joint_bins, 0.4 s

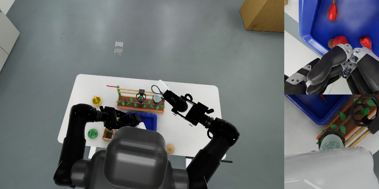R joints 85 -39 10 93 -108 34 -8, 469 -114 232, 0 1 -100, 73 69 1, 49, tips -37 123 192, -34 193 197, -41 131 146, -61 134 136, -82 139 129. L joints -82 5 12 -87 74 -33 15, 229 -2 62, -67 12 -73, 38 -79 -48, 44, tips 52 106 186, 55 184 196, 56 125 144, 76 130 135, 97 134 126. Camera -5 -34 1180, 44 2 -90, 8 -100 2

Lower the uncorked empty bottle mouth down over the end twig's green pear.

120 131 124 127 123 120 124 0 128 128 128 128 128 128 128 128 128 128 128 128 128 128 128 128 128 128 128 128 128 128 133 128 128 128 128 128 128 128 128 128 128 128 128 128 128 128
